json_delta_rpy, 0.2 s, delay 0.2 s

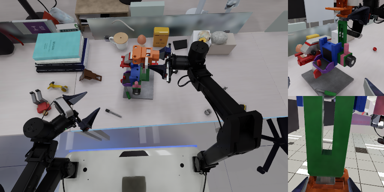R 392 -72 294, 10 99 -3, -99 9 -4, 46. L 244 162 250, 64 -77 0, -77 -64 -1, 86. Camera 32 -29 793, 39 -3 -92, -4 -100 1

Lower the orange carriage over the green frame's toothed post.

{"right": {"position": {"x": 0.0, "y": 0.2, "z": -4.5}, "grip": 0.00}, "left": {"grip": 0.99}}
